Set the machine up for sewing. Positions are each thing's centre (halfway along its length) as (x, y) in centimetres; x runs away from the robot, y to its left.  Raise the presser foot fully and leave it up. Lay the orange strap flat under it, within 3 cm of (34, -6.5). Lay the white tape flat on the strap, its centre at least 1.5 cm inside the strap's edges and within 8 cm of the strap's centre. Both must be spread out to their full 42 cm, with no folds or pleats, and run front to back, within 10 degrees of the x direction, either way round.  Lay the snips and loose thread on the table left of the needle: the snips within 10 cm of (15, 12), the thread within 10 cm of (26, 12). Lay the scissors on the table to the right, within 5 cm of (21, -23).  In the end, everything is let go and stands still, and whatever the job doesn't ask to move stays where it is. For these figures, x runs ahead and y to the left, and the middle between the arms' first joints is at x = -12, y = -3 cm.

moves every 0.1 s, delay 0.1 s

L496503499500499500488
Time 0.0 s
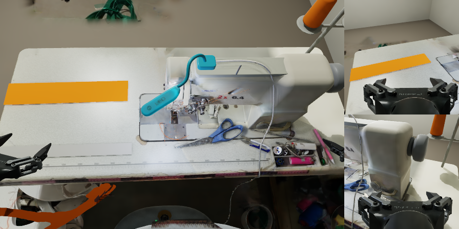C565 R619648309466558575591501541103e600617176 L422646301520557580597499477102e426599152

L492506499499498500488
L483514497498497500479e488490500
L476519497497496500485e484488500
L468527493495494501478
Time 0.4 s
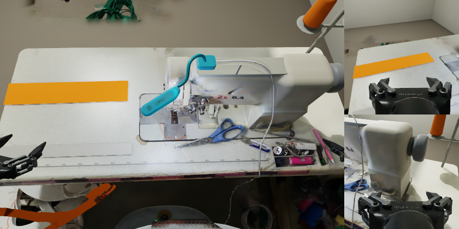C565 R619648309466558575591501541103e600617176 L417649300517558580598499480084e424598152

L463530493496493501485
L460532494496493501478
L459533494495492500485e484498506
L459532494495492500478e482496507
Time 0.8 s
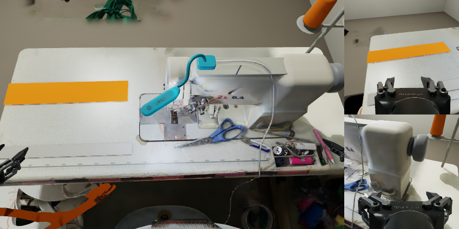C565 R619648309466558575591501541103e600617176 L403660298509562578599499489060e421598154

L460533492495493501485
L460533492495493501482
L460532493496493500488
L465527494496493500493
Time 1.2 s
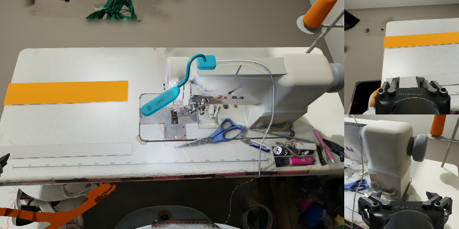C565 R619648309466558575591501541103e600617176 L387673295501567574600500499038e415598157

L471523495497494500500e485498508
L481516497498496500500e484493506
L486513495497498501500
L494507498
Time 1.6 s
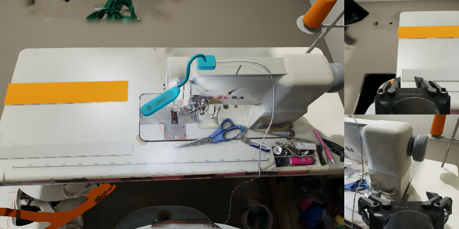C565 R619648309466558575591501541103e600617176 L376680294496570571600500506034e411599160

L498503500
hold
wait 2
L499502501
L499502503
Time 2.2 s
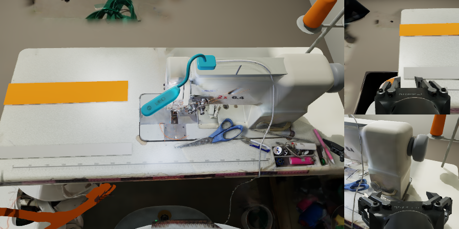C565 R619648309466558575591501541103e600617176 L375682294495571571600500507034e410599161

L499503504
L499503505
L499504505e489494504
L499503504e488491503
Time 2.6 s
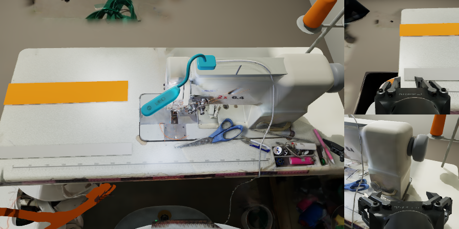C565 R619648309466558575591501541103e600617176 L375683296495571571600500507034e408599162

L499503502
L499504503
L499503505
L500502504
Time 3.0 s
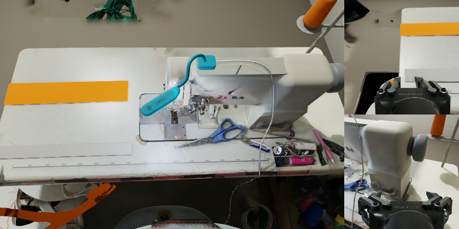C565 R619648309466558575591501541103e600617176 L375684297495571570600500507034e405598164

L499502504e491494503
L499503505e489493504
L499504504
L500503501
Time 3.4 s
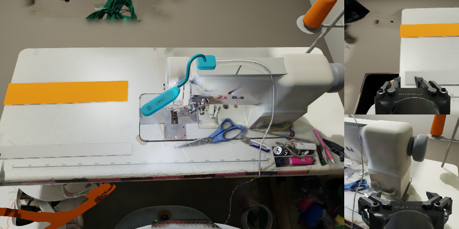C565 R619648309466558575591501541103e600617176 L374685299495571570600501507034e402597165

L499502504
L499502505
L499503506e492496505
L499502504e491494504
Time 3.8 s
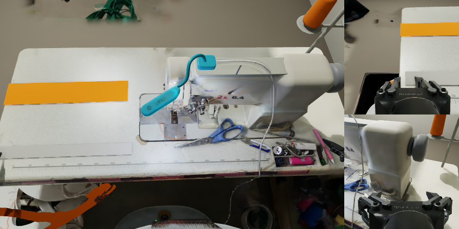C565 R619648309466558575591501541103e600617176 L374686300495571570600500507034e401598167

L500503502
L500505502
L500503503
L499502502
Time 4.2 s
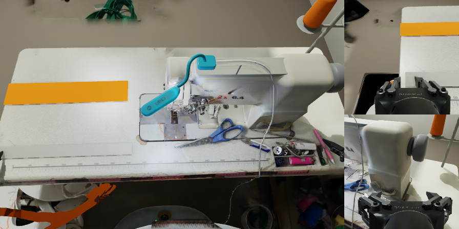C565 R619648309466558575591501541103e600617176 L374688302495571570600500507034e399597168

L499503501
L500504501e495496502
L500504501e495495502
L500504499
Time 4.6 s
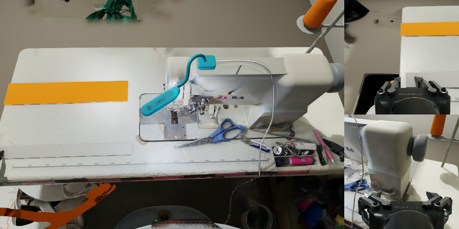C565 R619648309466558575591501541103e600617176 L374689302495571571600500507034e398597169

L500505498
L500500500
L500500500
hold
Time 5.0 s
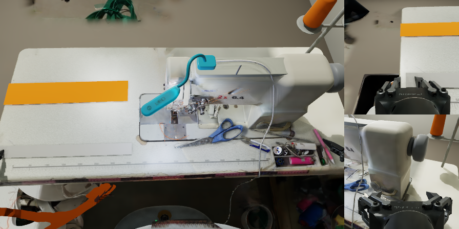C565 R619648309466558575591501541103e600617176 L374689303495570571600500507034e397596170

hold
L500500499501500500467
L500500499501500500467
L500501499500500500478
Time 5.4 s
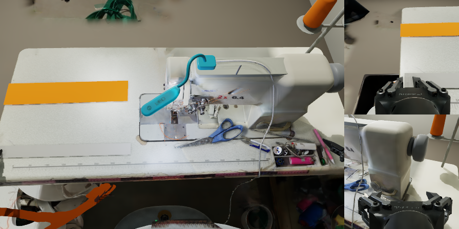C565 R619648309466558575591501541103e600617176 L373689303495570571600501507016e397596170

L501500500500500500492
L501500500500500500492
L501500501500500500492
L501498501504500500492
